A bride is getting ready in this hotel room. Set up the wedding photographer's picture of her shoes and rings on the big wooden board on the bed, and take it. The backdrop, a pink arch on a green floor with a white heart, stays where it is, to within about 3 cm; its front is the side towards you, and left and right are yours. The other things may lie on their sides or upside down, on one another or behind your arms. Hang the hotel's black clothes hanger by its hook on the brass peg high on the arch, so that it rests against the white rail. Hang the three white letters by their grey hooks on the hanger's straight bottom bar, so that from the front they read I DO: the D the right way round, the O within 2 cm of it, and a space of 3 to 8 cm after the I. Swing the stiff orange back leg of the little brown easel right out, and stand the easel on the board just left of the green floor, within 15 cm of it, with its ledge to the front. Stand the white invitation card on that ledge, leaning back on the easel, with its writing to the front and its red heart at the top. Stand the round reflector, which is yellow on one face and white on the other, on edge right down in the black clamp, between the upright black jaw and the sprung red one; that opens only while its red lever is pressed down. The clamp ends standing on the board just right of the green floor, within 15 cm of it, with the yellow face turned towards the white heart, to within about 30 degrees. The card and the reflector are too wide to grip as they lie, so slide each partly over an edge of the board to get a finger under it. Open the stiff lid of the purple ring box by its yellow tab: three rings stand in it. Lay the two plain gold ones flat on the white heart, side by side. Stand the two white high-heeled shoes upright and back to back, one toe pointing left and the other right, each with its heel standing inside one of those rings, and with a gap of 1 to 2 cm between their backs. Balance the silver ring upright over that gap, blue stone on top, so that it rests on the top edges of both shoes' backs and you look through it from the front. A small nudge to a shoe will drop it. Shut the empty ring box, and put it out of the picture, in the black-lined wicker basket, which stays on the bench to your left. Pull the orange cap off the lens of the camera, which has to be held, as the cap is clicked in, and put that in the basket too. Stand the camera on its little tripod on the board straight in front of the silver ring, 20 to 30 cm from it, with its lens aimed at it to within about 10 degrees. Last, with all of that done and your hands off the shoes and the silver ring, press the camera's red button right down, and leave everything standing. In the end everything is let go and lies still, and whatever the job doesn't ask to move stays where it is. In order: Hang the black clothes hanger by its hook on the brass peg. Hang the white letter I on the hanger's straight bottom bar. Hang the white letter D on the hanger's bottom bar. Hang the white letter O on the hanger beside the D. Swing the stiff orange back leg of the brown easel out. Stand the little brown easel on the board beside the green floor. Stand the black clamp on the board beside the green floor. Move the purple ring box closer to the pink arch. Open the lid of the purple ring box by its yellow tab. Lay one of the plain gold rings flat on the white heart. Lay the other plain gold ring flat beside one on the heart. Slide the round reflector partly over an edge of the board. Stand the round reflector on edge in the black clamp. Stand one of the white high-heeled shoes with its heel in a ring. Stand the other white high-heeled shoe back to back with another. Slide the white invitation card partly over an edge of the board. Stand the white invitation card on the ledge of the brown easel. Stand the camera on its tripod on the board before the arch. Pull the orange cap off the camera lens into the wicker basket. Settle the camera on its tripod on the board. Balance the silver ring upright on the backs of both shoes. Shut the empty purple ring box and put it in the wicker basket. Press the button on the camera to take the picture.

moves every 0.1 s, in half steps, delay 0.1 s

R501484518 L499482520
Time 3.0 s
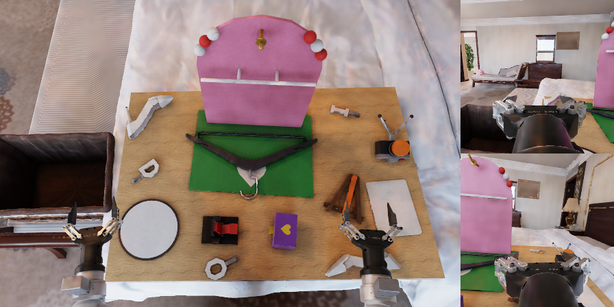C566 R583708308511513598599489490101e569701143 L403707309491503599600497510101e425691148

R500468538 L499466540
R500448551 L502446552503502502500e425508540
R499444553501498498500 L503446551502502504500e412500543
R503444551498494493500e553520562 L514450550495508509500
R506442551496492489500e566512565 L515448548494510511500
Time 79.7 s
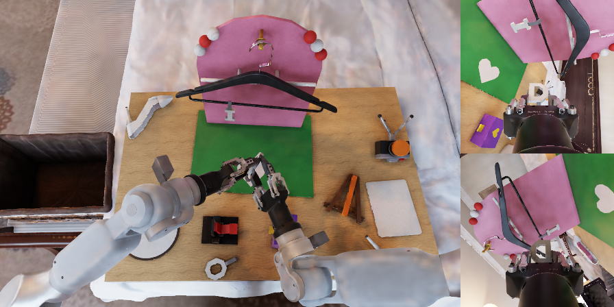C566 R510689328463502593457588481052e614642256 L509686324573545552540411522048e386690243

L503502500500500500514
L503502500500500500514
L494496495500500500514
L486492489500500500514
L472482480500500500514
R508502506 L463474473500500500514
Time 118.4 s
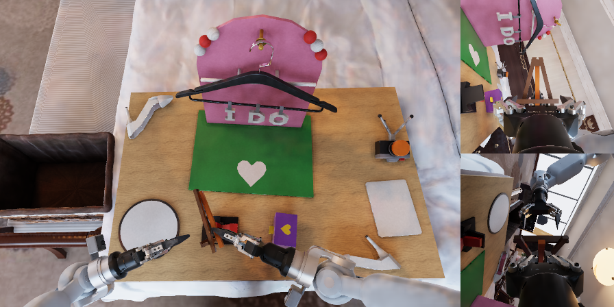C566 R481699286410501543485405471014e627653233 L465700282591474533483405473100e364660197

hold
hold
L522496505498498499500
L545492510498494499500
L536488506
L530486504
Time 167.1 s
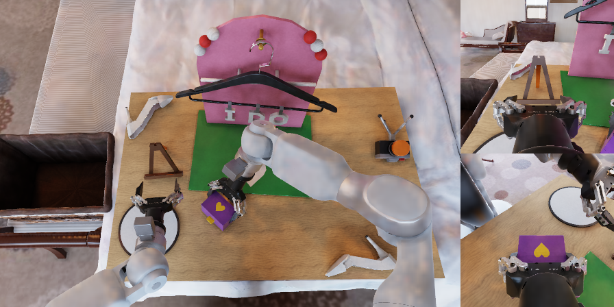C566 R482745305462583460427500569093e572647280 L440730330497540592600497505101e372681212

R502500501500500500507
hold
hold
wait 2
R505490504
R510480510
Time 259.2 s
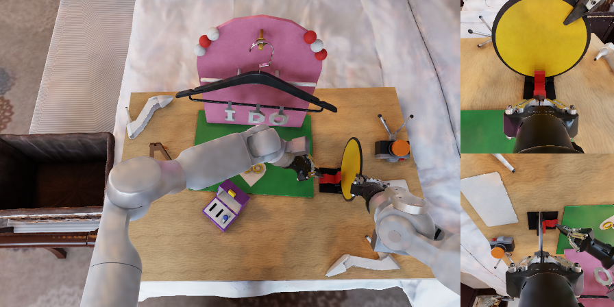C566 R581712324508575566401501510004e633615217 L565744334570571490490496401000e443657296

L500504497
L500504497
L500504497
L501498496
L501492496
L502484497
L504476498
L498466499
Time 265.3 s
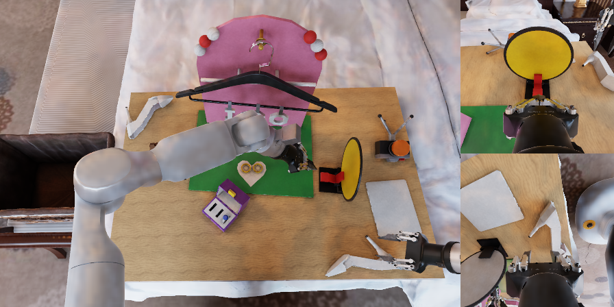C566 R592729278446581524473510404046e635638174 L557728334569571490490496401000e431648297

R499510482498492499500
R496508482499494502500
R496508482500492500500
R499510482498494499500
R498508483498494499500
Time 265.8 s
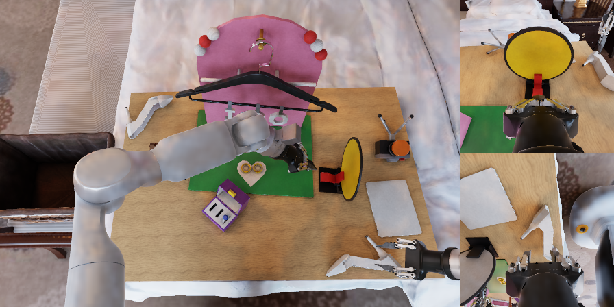C566 R591731273445581519480510402046e634638173 L557728334569571490490496401000e431648297

R496508482500494500500
R496508482499494502500
R496508482497494500500
R500506490
R498502496
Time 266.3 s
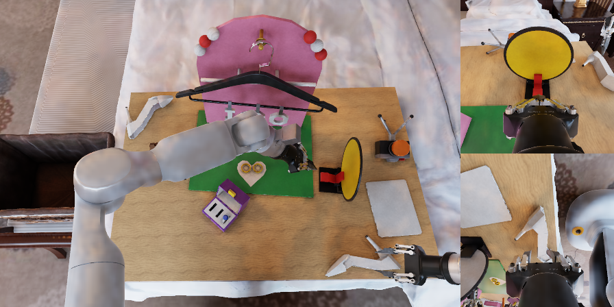C566 R591733270445582517485510402046e634638173 L557728334569571490490496401000e431648297

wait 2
R487522500
R474542500
R480530497
R481524498
R481528505
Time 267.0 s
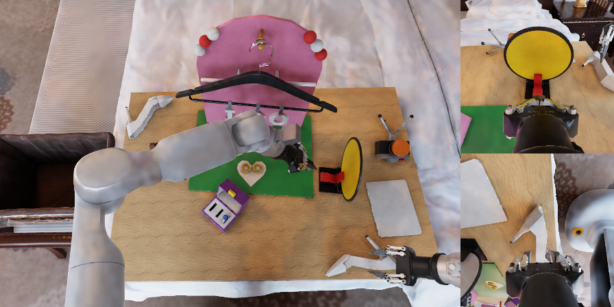C566 R588739270445582516485509402046e635637176 L557728334569571490490496401000e431648297

R478530498
R483524499
R487518500
R490514500
R492514501
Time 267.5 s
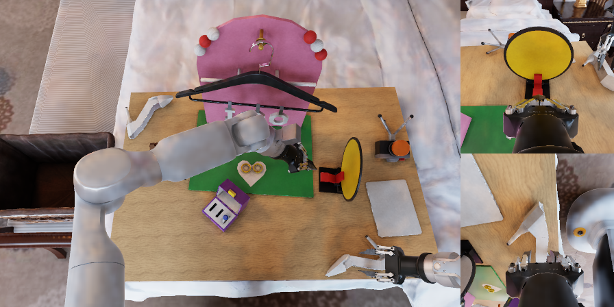C566 R584745271445582516485509402046e636635182 L557728334569571490490496401000e431648297

R492514501
R492512501
R492512501
R494510501
R497506500499498502464
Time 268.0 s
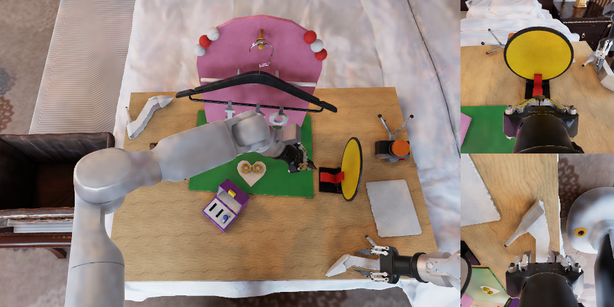C566 R582748271445582516485509402046e637633185 L557728334569571490490496401000e431648297

R500502500499500502464
R502500501500500500475
R501500498500500500487
R501500498500500500487
R500500500500500500487
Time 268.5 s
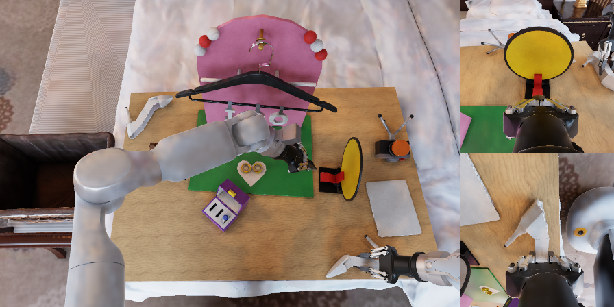C566 R582748271444581516486509401025e637633186 L557728334569571490490496401000e430647296

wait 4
R498486499 L482484488506502499500
R497470500 L464468474510504497500
R490460510498506499490 L451460466511504496500
R482460513497510498490 L451460461511504496500
R476460511497508500490 L454462461511506496500
R468464511494512498490 L454460461511506496540
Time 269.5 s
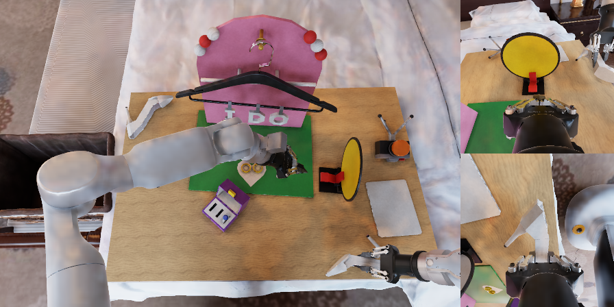C566 R580742271446583515482505402025e636634182 L547721329571570495488505401000e417643293

R464468513491516495490 L451462461511504496540
R456466514492514497490 L448462459511504496540
R473476512497508498490 L468476470507504498537
R468478511495510496490 L467478471507504498525
R459476513491516495490 L456472465510504497513
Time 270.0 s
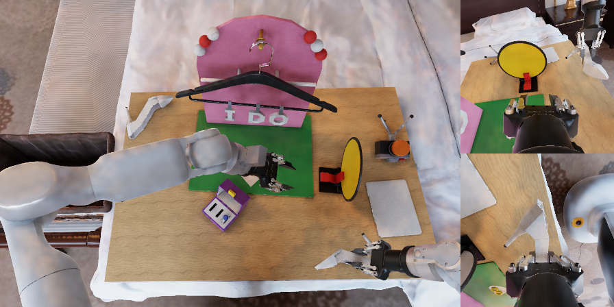C566 R573736272451586515469498405025e637634184 L536713321573568498485514402057e401639286

R448470515491516495490 L446466462510504497500
R468480511495508496490 L468478472507504498500
R465480508494508495490 L466480473507502498500
R457478512489518494490 L453474463510504497500
R445472515489516494490 L446468459511504496500
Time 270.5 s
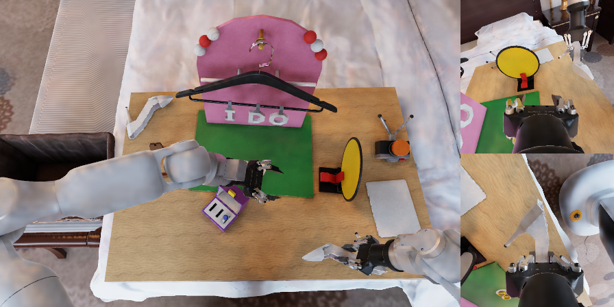C566 R564731274457589513454491411025e637630192 L525706314574567502483522404065e389636277

R467484509495508496490 L467480471505502497500e460506460
R465486508494508495490e494472549 L465482470506502499500e461510456
R455482508488516496490 L455474464510504497500
R447474512489514494490 L447470458511504496500
R474484513495508493490 L467480471505504497500
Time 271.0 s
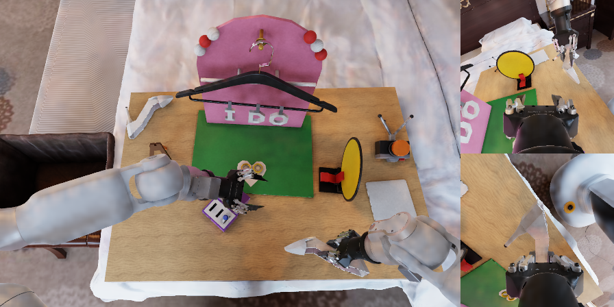C566 R552726276461592510442484420025e635620208 L513700306576565506481530406065e377636264

R471486510493508492490e470440563 L465482470505504497500
R457484509488516493490e459430580 L451480466510504497500
R451478517490514490490 L443476460510502497500
R470486512495508493490 L467484471506502499500
R467488512494508495490 L465486470507504498500
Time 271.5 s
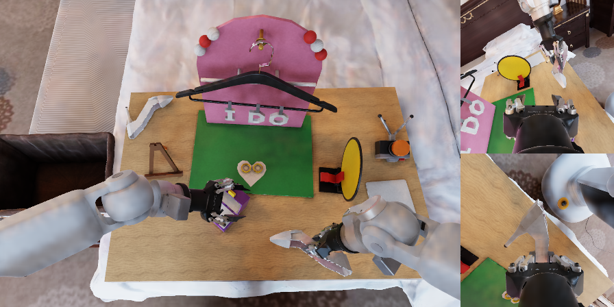C566 R543722278468594506431481430025e626605227 L502695299578562508480537409065e367635246

R456488511489518494490e432428569 L453480463510504497500
R446482516491518493490e409410579 L441478458510502497500
R476488514496508492490 L466486473507502498500
R472490516495508493490 L464488474508502496500
R456488514489516494490e413440551 L452484464511504496500
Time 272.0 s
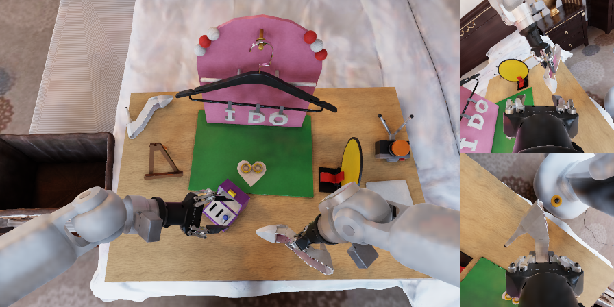C566 R533719280472596502422478441025e612592240 L492691291580559510478544413065e361635228

R444484519489518494490e394430553 L441484458511502496500
R472490516495510493490 L466490473507502498500
R472492516495510493490 L464492474508502499500
R453488514488518493490 L450490463512504497500
R447486519489516491490e404462534 L445488464512502497500e512476395
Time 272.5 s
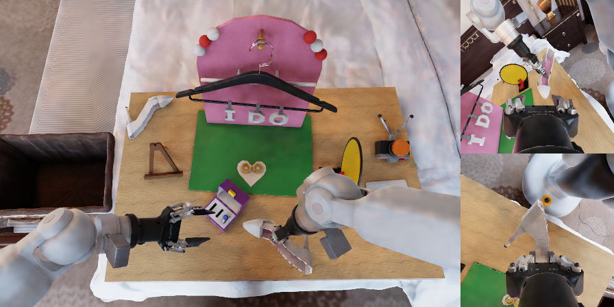C566 R522717282475597496413476456025e594581250 L480687283582555513477553419065e360636206

R441486522489520491490e404470531 L451492466510502497500e517470411
R437486521487524490490 L451496469510504497500
R451490517491516493490 L465500477507502498500
R451492517491516493490e461516530 L481504492
R439490518485524490490e462528539 L495502496
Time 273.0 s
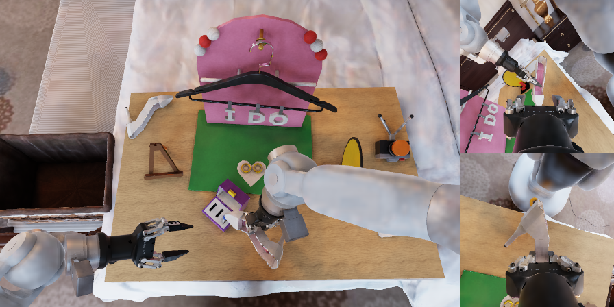C566 R508713285481597488405479477025e573577257 L470685276584551516477561424065e363632186

R446494513490516497490
R450496514490514497490
R449496513485522493490e468532534
R458500515491516493490e488540534
R458500510491514498490
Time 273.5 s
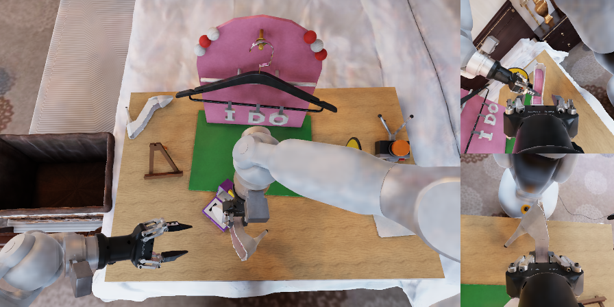C566 R496712288484597480401483497025e565582265 L469685276584551516477561424065e363632185

R462500506490514497490
R467500509492512497490e499542527
R474500507492510497490e518550529
R476498501493508502490
R482498504497508500490
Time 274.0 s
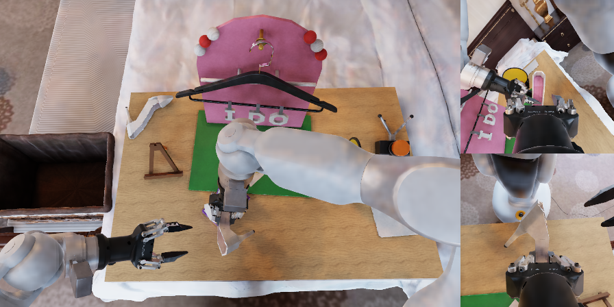C566 R488712289484595474401486509025e564591271 L469686276584552516477561424065e363632185

R485498503497508498490e516540518
R482500504494506498490e521552522
R476500501493508502490
R480500502496508499490
R489498501e514540514
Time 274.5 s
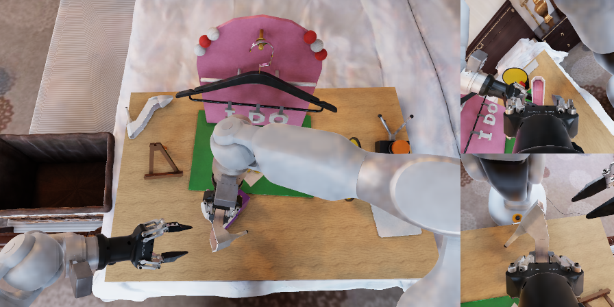C566 R485712290484595472402488516025e566599274 L469686276584552516477561424065e363632185

R493498499e521540512
R492498497
hold
hold
hold
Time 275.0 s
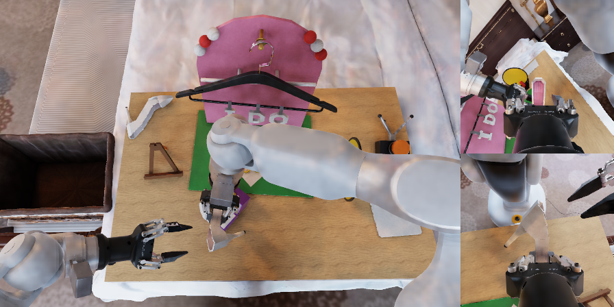C566 R483712290484594471402489517025e568603276 L469686276584552516477561424065e363632186

L519514505500500503500
L537528511
L534518502
L528518500499502502500
L531520506
L534518502
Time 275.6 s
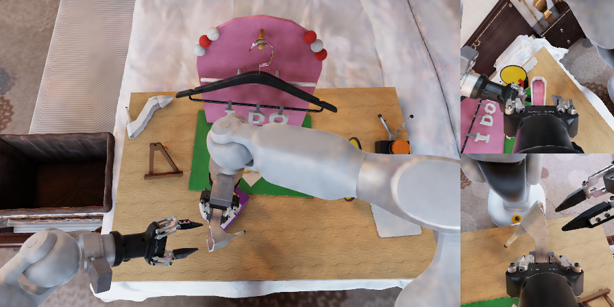C566 R483712290484594471402489517025e568603276 L476690278583554517476561424065e361632193

L527516501
L520512501
L516510500
L514508501
L514508501
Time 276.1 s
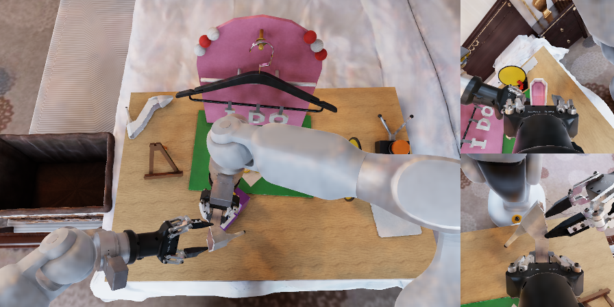C566 R483712290484594471402489517025e568603276 L481694279583554516475561424065e360633201

L514508501
L514510501
L510508500
L506504499500500500464
L503502500500500500464
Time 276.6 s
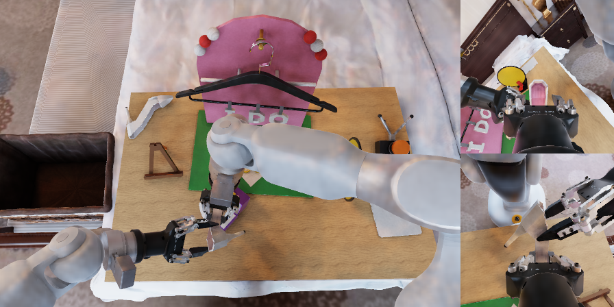C566 R483712290484594471402489517025e568603276 L483695280583554516475561424060e360633205

L504500498498500499475
L502500497498500499490
L501500498498500499490
L501500498500500500490
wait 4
R499500502500500500516
R499500502500500500516
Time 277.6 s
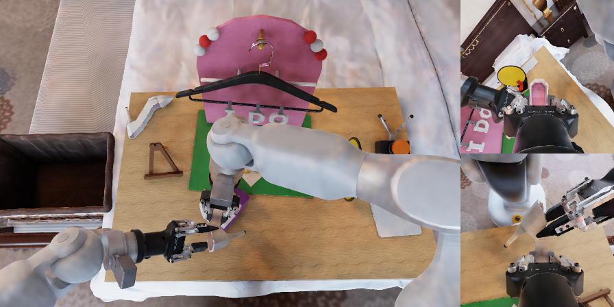C566 R483712290484594471402489517026e568603276 L484695280583554516476560424040e360633205

R499500502500500500513
hold
hold
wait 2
R503490502
R503482505
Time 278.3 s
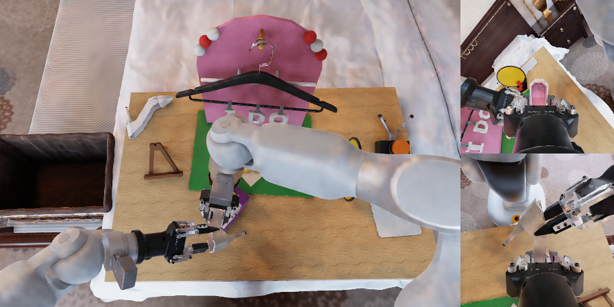C566 R483712290484594471402489517040e568603276 L484696279583554516475560424040e360633205

R507464513e522508497
R511452519e527508496
R509442525
R511436524
R510440526
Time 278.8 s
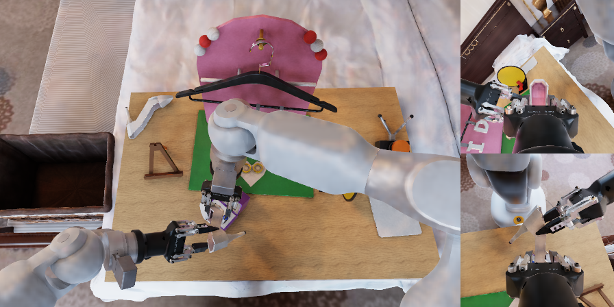C566 R485701293485594470402489517040e571603275 L484695279583554516475560424040e360633205

R510450523
R506474512
R504490508
hold
hold
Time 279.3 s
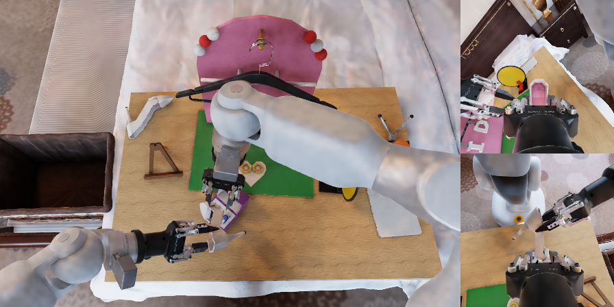C566 R486693296484594471402489517040e573599273 L484695280583554516475560424040e360633205

R523482503503502500500
R544466502507502501500
R557458502510502500500
R561458500510500497500
R558462500510500497500
R560468502511502499500
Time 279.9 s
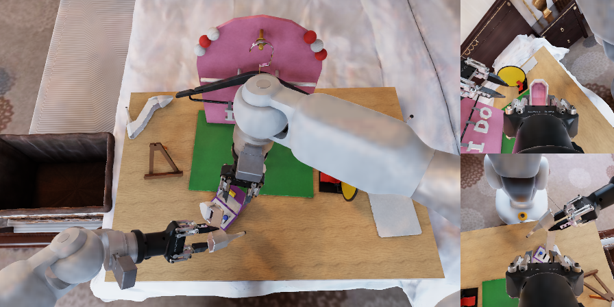C566 R498685296485596477402489517040e582594267 L484695280583554516475560424040e360633205

R567472502511502499500e545462449
R564476500510502497500e538460449
R564480500510502497500 L504500518493496505490
R564486500510500497500 L506498538487492513490
R540492501507502498500 L514496557486492517490
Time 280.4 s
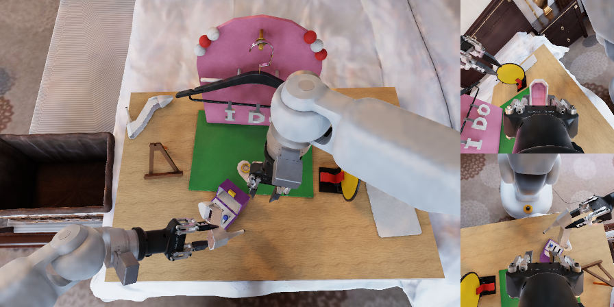C566 R513679297486598486402488517040e592587256 L484696282580557516475557421040e360634209

R514498498 L516498569487490520490
Re490478490 L511496550492494514490
Re487476490 L513500548490494513490
L511512560485490516490
L514506562488490516490
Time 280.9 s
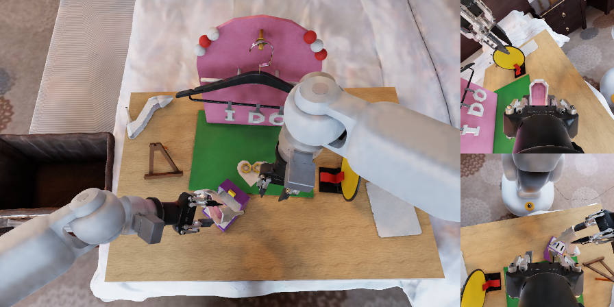C566 R517678297486598488402488518040e594584252 L486696296569571514475542413040e362636231

L513510564488490516490
L515516565486490517490
Re489484494 L513518567488490516490e543510590
Re488482493 L513520567488490516490e548512584
L515528568485490516490
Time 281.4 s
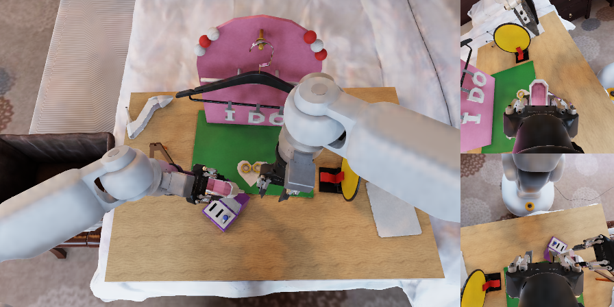C566 R517679297486598488402489518040e594583252 L490700312556582511478528407040e371636255

L515530568485490516490
L509532569486490517490
L509536566485490519490
L510536564486488517490
L510536559486488517490
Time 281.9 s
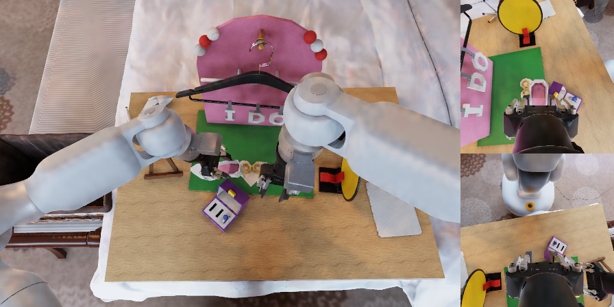C566 R517679297487598488402489518040e593582251 L493707328543590504483512402040e386635274

L506536551488490516490e563476550
L505530542490492513490e556474539
L500524536493494509490
L501518518495496506490
L502516514495496506490
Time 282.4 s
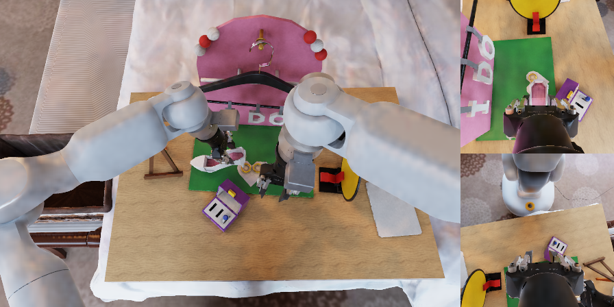C566 R517678297487598488402489518040e593582251 L495713339533594498489502401040e400631285

Re492492497 L501516511493496505490e530478516
Re492492497 L502516514495498506490e530472516
L498512516497498508490
L501512511496498505490
L500512510496496505490
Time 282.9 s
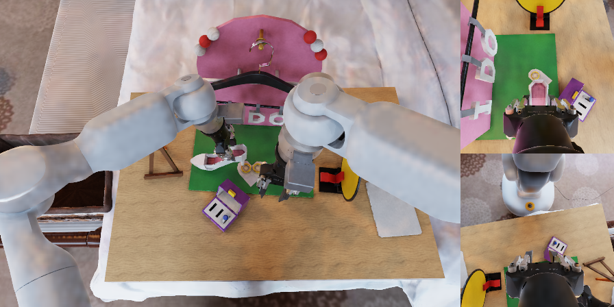C566 R517678297486598488402489518040e592581251 L496716343529596495491498400040e406628289

L499514507496496505490e525480510
L500512503e522474507
L496506505
L499504502
L500504497
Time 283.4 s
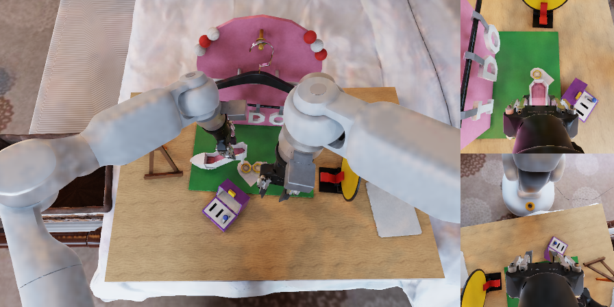C566 R517679297487598488402489518040e592581251 L496718344527596494493496400040e410625290

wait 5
L506512499500502500490
L511524499498504499490
L507522501
L503520502499502502490e518490506
L506520502e521486506
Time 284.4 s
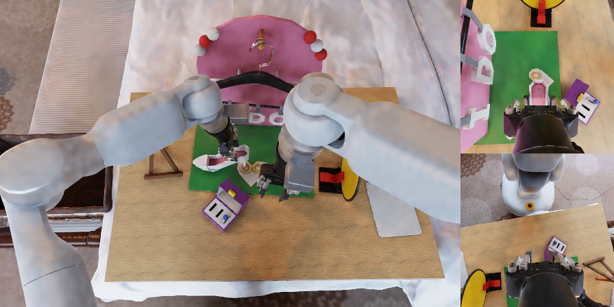C566 R517679297487598488402489518040e592581251 L498722344527596493491495401040e412626291

L503518502499504502490
L500514503
L500514503
L500518500
L499514502e509486502
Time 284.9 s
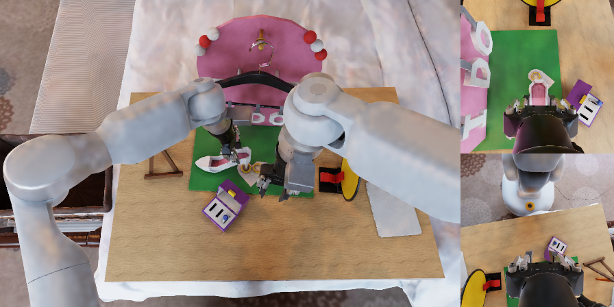C566 R517679297487598488402489518040e592581251 L499725344527596492489494401040e415625292

L497512500e512480502
L493508505
L496506505
L499504502
hold
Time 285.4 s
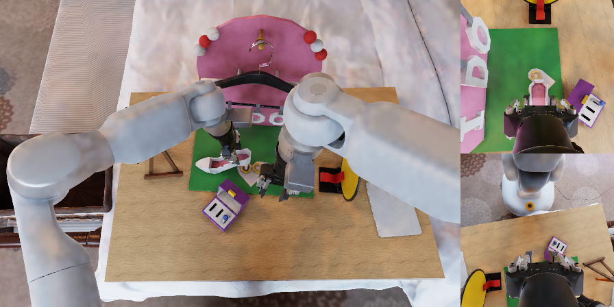C566 R517679297487598488402489518040e592581251 L499727344527596492489494401040e417623293

hold
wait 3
L500502500500500500516
L500502500500500500516
L499500502500500500512
hold
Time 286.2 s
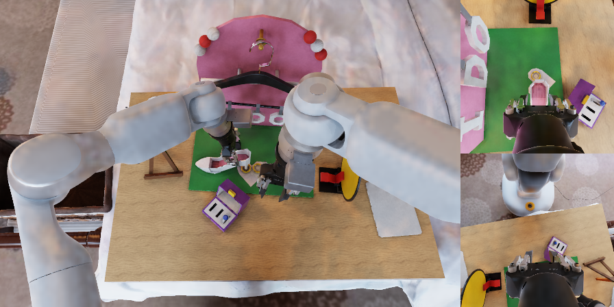C566 R517679297487598488402489518040e592581251 L499728344527596492489494401053e417623293

hold
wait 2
L497488500
L494476501
L488454503
L483442502
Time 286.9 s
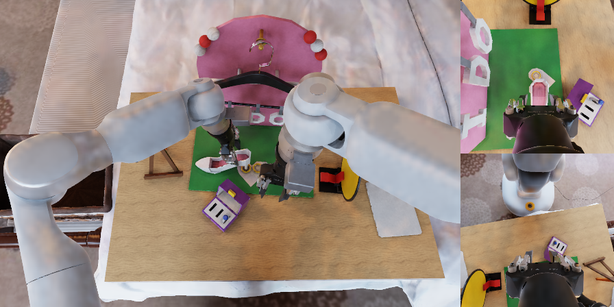C566 R517679297487598488402489518040e592581251 L498724344527596491489494401054e416621292

L485440503e491452485
L488446503e496452486
L492468501
L501490498
L501502496
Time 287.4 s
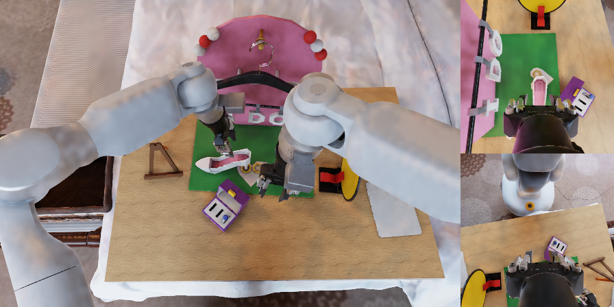C566 R517679297487598488402489518040e592581251 L495713345527596492489495401054e414613290

L501500496
L501500496
L502500497
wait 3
L487486487502490497500
L475474477505482497500
L456458472508474493500
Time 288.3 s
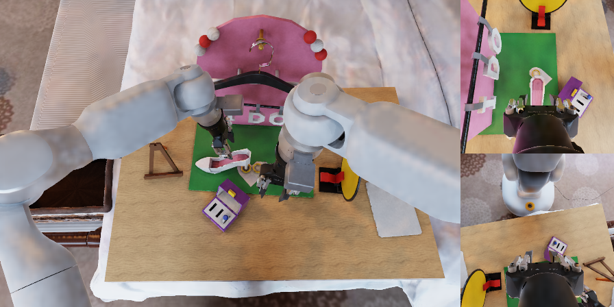C566 R517679297487598488402489518040e592581251 L493712344528596494494495400054e410612287

L448452472507470491500e416470438
L437460483506470492493e427468437
L430470495507472495493
L439480500505476497495
L440484508505478497500e466474455
